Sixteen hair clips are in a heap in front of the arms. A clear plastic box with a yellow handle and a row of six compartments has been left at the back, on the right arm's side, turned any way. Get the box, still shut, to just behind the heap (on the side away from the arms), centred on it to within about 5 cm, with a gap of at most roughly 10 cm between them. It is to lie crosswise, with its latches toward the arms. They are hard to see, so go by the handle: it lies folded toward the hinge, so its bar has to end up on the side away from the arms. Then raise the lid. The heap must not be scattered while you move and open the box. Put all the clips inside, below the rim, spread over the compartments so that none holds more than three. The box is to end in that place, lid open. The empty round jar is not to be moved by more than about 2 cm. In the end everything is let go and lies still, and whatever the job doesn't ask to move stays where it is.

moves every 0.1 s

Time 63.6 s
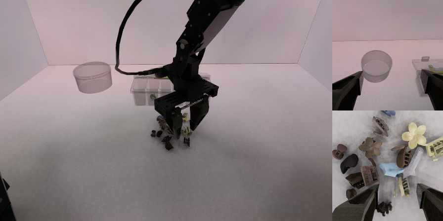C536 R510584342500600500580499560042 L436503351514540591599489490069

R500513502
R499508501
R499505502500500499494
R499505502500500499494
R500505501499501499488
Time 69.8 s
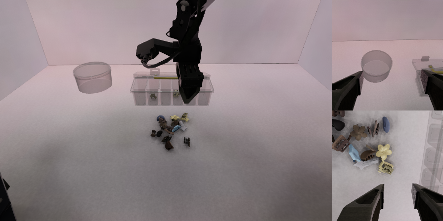C536 R512568359501599517495483598032 L436503351514540591599489490069

R504499461493495499505
R505499457493495499500
R504499465494496500500
R504499470495496500505
R505499473495496500505
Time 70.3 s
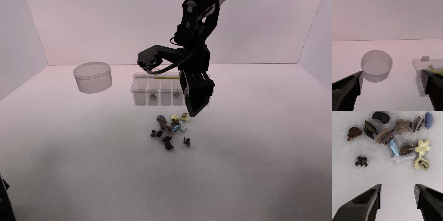C536 R514568346501600508490492599038 L436503351514540591599489490069

R504499474495496500500
R503499477496497499500
R503499480497497499500
R503500482497497499500
R503500484497497500500
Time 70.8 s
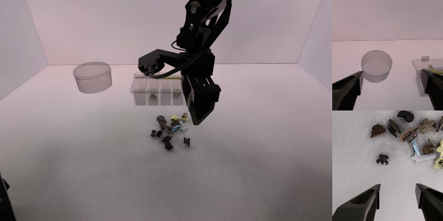C536 R514568340501600504488496599040 L436503351514540591599489490069

R503500485497497500500
R503500485498498500500
R503500485498498499500
R502499488
R502499490
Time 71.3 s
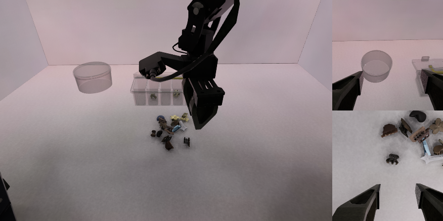C536 R515568337501600502487498599040 L436503351514540591599489490069

R502500493
R502500493
R501500493
R501500493
R501499495
R500499498
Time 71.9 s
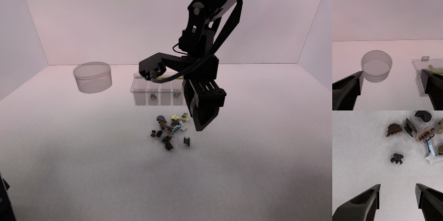C536 R515568335501600501486499599040 L436503351514540591599489490069

hold
hold
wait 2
R493513500500506500500
R487527498500513500500
R488535499499511500500
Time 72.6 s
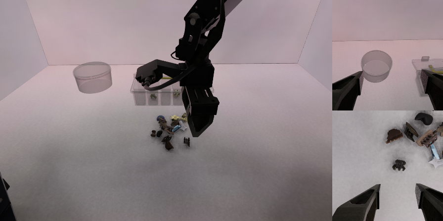C536 R513573334501600501495499600040 L436503351514540591599489490069

R491536500500507500500
R494531502500504500500
R496527502
R497521503
R498519502
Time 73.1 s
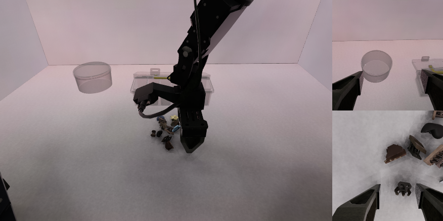C536 R511584334501600500499500600040 L436503351514540591599489490069

R499513502
R499507502
R499504502500501500494
R499504502500501500494
R500504501500501499488
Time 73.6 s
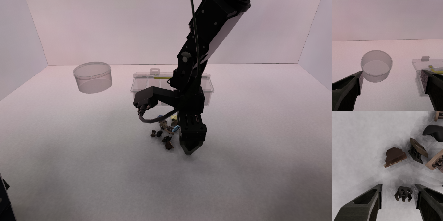C536 R511586334501600501499499600033 L436503351514540591599489490069

R500504502500501499488
R500503501500500500488
R500502501500500500488
R500501501500500500488
R501501500500500500491
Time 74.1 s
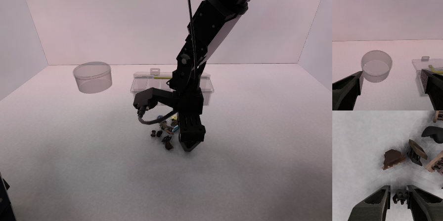C536 R511586334501600501499499600017 L436503351514540591599489490069

R501500500500500500491
R501500500500500500494
R500500500500500500494
R501484500500500500504
R500467500
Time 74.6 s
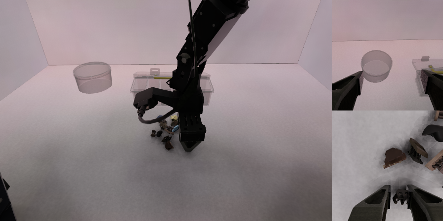C536 R511585334502600500499500600017 L436503351514540591599489490069

R499452501
R498447501
R498464502
R497480502
R497491502
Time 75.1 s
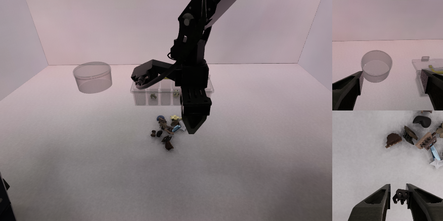C536 R512572334503600500500500600017 L436503351514540591599489490069

R496492502
R496493502
R497495502
R498497501
R499498500
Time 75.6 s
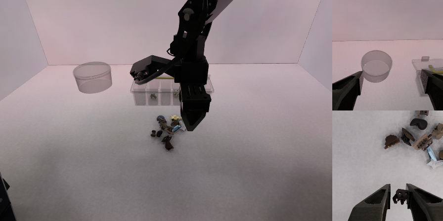C536 R511570334501600501500499600017 L436503351514540591599489490069

hold
hold
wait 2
R501499515503500500500
R503498530506500500500
R506499538507501499500
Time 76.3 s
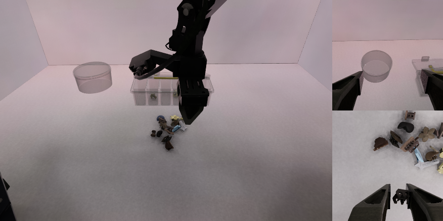C536 R511568340500600506499494600017 L436503351514540591599489490069

R509500543507502499500
R509503543507501499500
R509504541507501499500
R508503541507501499500
R509503541507501498500
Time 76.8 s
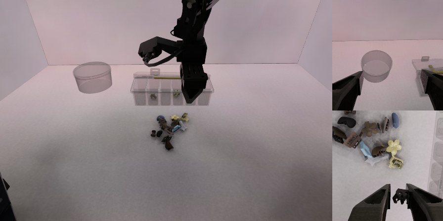C536 R513567358500598518499482598017 L436503351514540591599489490069

R509503540506501498500
R509503541507501499500
R509503543507501499500
R509504540506502499500
R508509536505502499500
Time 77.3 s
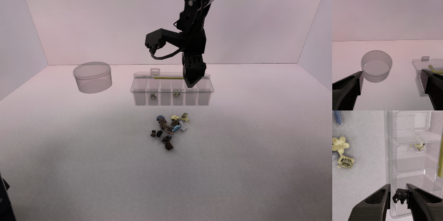C536 R516566375501596528500472596017 L436503351514540591599489490069

R507513532505501499500
R506521524503501499500
R504526516
R504530511
R504531510
